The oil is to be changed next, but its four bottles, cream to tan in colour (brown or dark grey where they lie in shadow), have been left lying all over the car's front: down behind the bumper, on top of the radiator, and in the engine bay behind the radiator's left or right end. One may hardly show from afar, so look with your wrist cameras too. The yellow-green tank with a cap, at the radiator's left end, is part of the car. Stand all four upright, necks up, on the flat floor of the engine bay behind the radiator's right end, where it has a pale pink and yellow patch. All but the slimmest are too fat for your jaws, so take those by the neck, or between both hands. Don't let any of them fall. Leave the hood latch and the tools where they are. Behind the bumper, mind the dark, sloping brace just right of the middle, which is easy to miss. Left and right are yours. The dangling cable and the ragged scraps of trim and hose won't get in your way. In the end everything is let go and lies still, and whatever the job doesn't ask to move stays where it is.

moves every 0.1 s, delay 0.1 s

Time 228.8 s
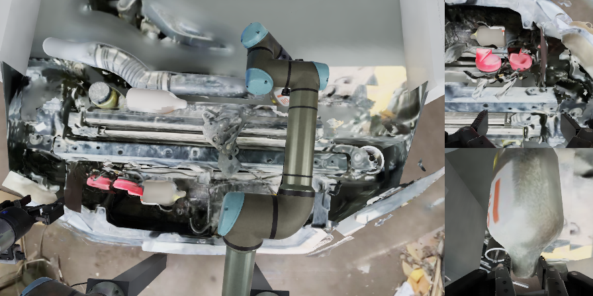C578 R573748352568571482534492594034 L382708259504589546400500507088

R500492507497478496490
R502491509497478498490
R506489511498478499490
R506488512497478499490
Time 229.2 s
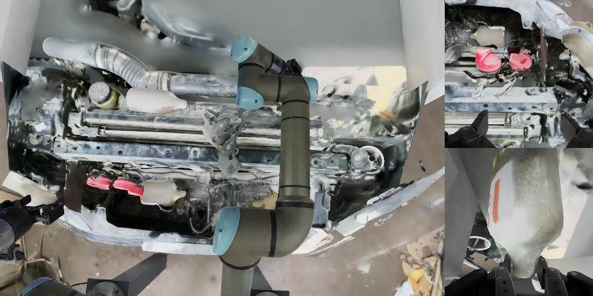C578 R574746354573569496510495599034 L382708259504589546400500507088

R508487511497478499490
R507487510496478499490
R506486509496479500490
R505487508496479500490
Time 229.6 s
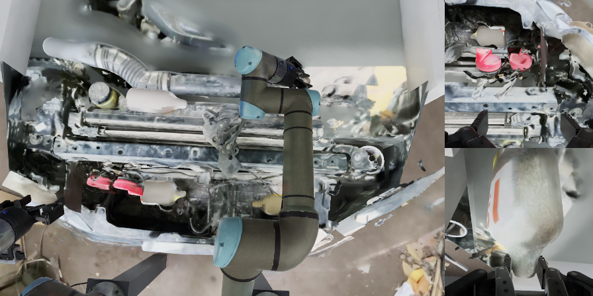C578 R576742359571568516479500598034 L382708259504589546400500507088

R504487507496478500490
R504487506496478500490
R503487506496478500490
R502489505496479501490
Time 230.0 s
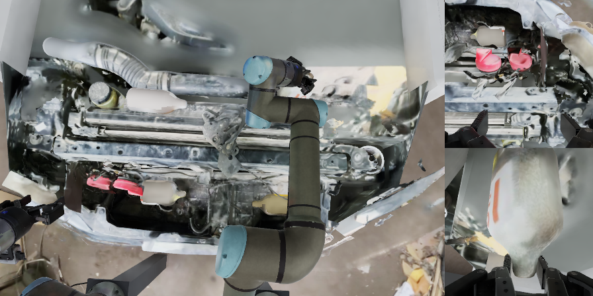C578 R577739361566570529456504590034 L382708259504589546400500507088

R500491504496478501490
R499492504497478502490
R498493504497478502490
R498495504498479502490
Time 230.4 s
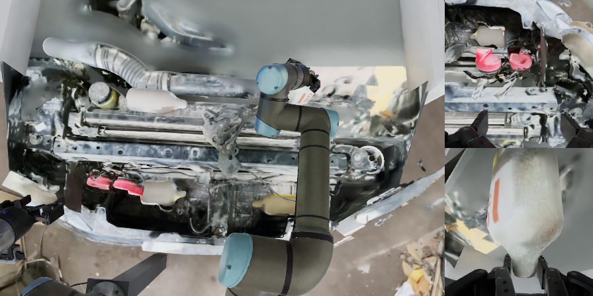C578 R577737363554572542433507574034 L382708259504589546400500507088

R498496504498479502490
R498497504499478503490
R497497505499478503490
R496497505499478503490
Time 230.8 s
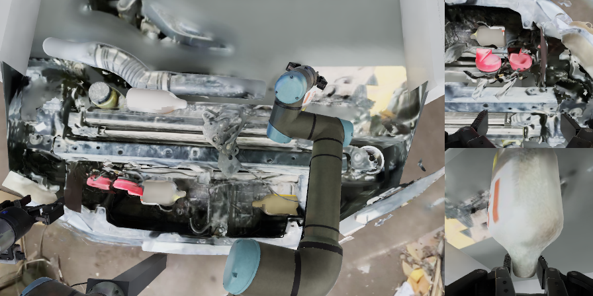C578 R577736364539575553415506553034 L382708259504589546400500507088

R496498504500478503490
R496499503500478504490
R496501503501478504490
R495501503501479504490
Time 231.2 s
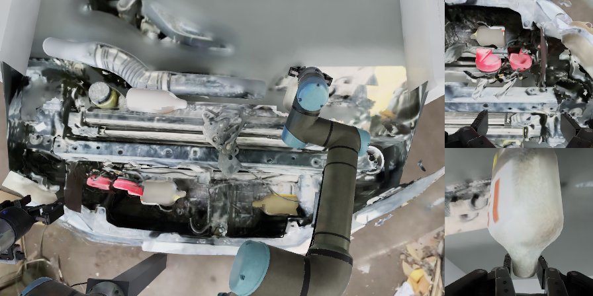C578 R575737366516577561403502524034 L382708259504589546400500507088

R495503502501479504490
R495502502501479504490
R496504501502478504490
R497505502502478505490
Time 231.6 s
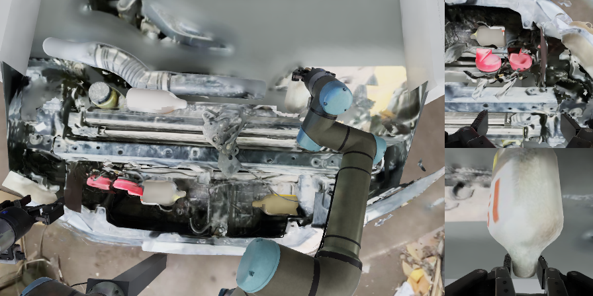C578 R573738367498577564400497500034 L382708259504589546400500507088

R497506502503478505490
R497506502503479505490
R497505502505479504490
R497504502505479504490
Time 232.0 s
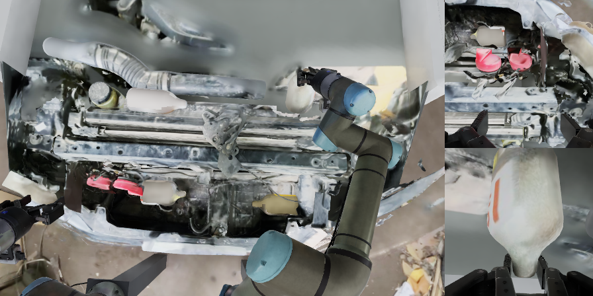C578 R572741367473573563405491470034 L382708259504589546400500507088

R497503503506479504490
R497502503507479505490
R497502505507480505490
R497502506508480505490
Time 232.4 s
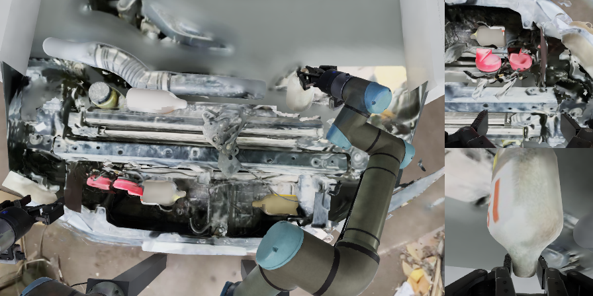C578 R570742368452566558417489445034 L382708259504589546400500507088

R497501509507482504490
R497500510507483504490
R497499510506487503490
R497500510505490502490
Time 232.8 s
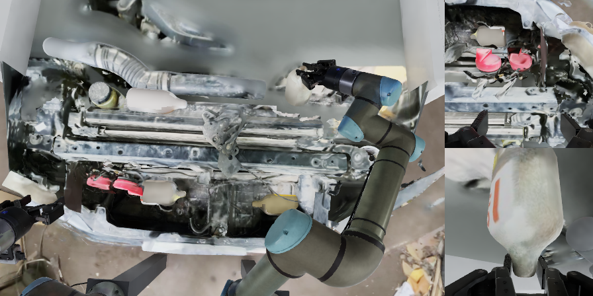C578 R569743371439559552430490429033 L382708259504589546400500507088

R497500509504493501490
R496499509503493500490
R495499508503494500490
R496499507503494500490
